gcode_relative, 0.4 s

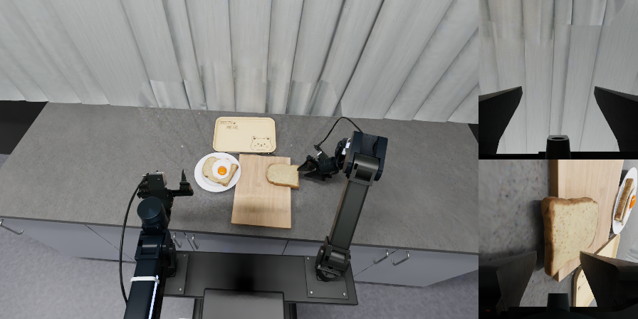R 400 -231 59, 14 73 -67, 5 67 74, 52. L 249 249 278, 100 1 -9, -2 100 -7, 84. Camera -190 -1 996, 57 3 -82, 3 -100 -2

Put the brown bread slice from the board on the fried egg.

T1 G91 G1 X0.3 Y2.7 Z-10.2 A1.3 B1.9 C1.1 S51.8
